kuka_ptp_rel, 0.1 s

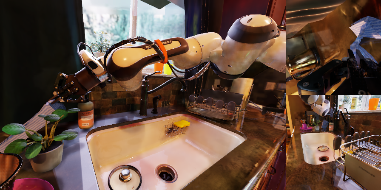R joints 8 63 53 -76 -22 167 -117, 622 656 160, 22 77 -59, -29 -53 -80, 9. Camera 119 609 281, 82 -54 -20, -54 -84 7

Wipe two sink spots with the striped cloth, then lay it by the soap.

PTP_REL {A1 -0.22, A2 0.97, A3 -0.16, A4 -0.34, A5 -0.45, A6 0.67, A7 -0.94}
GRIP(0.6)
